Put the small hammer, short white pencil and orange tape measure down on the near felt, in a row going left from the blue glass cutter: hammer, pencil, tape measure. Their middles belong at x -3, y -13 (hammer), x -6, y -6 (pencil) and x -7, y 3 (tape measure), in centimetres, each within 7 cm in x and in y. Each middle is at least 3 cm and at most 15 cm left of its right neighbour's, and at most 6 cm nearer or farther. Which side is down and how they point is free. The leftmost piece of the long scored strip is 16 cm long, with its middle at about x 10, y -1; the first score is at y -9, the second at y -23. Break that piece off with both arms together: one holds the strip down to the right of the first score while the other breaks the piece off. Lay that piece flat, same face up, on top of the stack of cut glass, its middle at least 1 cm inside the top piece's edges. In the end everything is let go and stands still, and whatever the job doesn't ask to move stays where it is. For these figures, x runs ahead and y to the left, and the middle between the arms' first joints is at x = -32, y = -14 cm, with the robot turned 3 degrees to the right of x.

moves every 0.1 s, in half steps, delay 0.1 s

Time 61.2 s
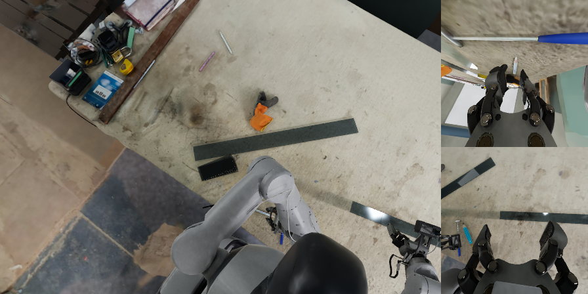C573 R655801267516568572594511469104e622800158 L546846280467589531469521407024e530731298

R448530533492492517486e527478509 L502466518498502497500
R446530535494492516491e532472506 L502470522495502496500
R453532530491492513486 L505476530493502493507
R451532531491492515490 L507482533491504489507
R448530533492492517486e520488528 L502490537492502491508
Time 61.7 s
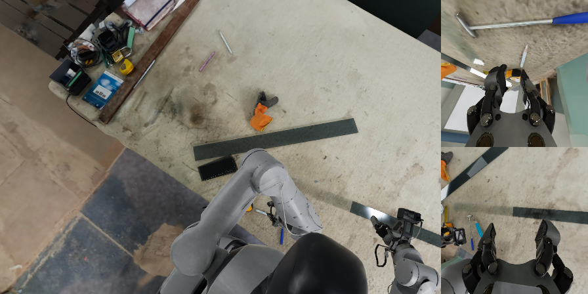C573 R642810275501574567594523474083e626798162 L547840286472592527468517407029e524725302

R444528536494492516491e522484524 L500496538493502493505
R451532531491492515487 L500498538493502493506
R450530532492492517491 L502498539493502493505
R446530535492492517486e508498535 L502498539493502493506
R444530536494492516490e510494534 L502500539493502493500
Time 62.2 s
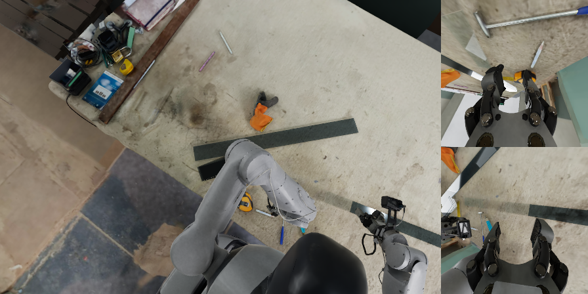C573 R628818283484577562591536479063e628798171 L547840294478596520467512407038e514722308

R451530534493494514486 L502500539493502493506
R448530533492494517491 L503498541492502491505
R443528534493492519486 L503498541494500490507
R444528536493492519490e503498541 L503498541495500492500
R444530536492492517486e504494540 L502500539493502493506
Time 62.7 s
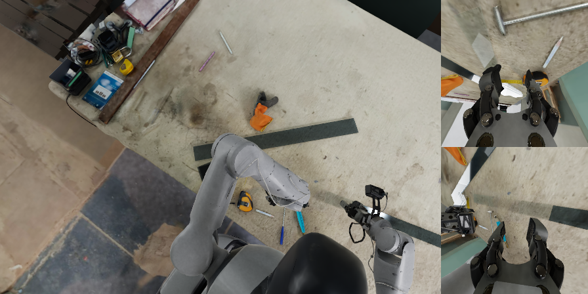C573 R615825291469577555586548481042e628799181 L547841303486598513465508407048e505721312

R451532534493492514491 L503498541493502493500
R446530535494492516487 L503498541493500493506
R443528534492492517491 L504498540495500492500
R442528535492492517486e490500547 L503500541495502492506
R443528537495492518490e491496546 L502500539493502493500
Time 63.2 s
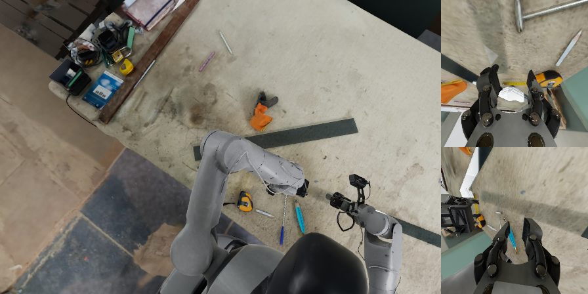C573 R602834299454575547579559483022e625800191 L548841312493600507463504407056e498722315

R469518522497494509494 L500500526
R473516517495496508492 L500500522498500497500
R468516521495496510493 L501502521495502496500
R464518521495494510500 L500500526495500496500
R478510514497496507500e502492518 L500500514
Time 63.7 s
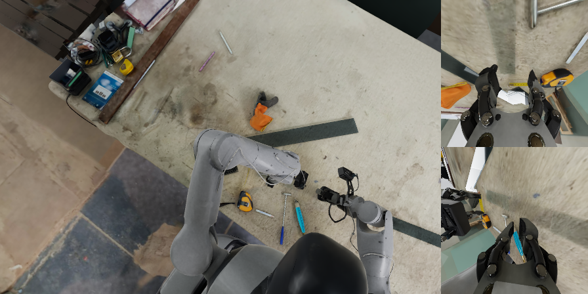C573 R594839305446573542574565484010e623800198 L548842318497600502462501407058e494723316

R481506512499498506491e506490513 L500500512499500498508
R488510510498498504491 L500502512498502497508
R487512509 L500500514498502497505
R484506508498498504500 L498500511
R487504509 L498500508
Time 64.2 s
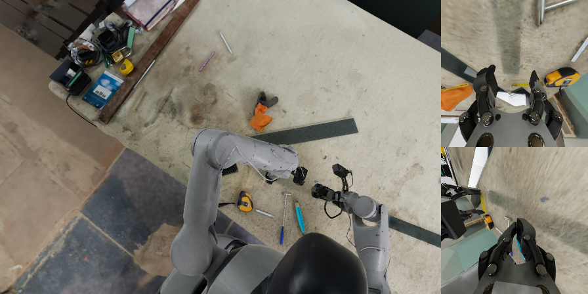C573 R590841307442571540572567484000e623799202 L549842321499600501462500408065e493723317

R488504508499498503500 L500500507499500498500
R488506508499498503500e505490511 L500500507
R488506508498498504500e508488512 L499500510497500499500
R496506505 L500500507
L500500504
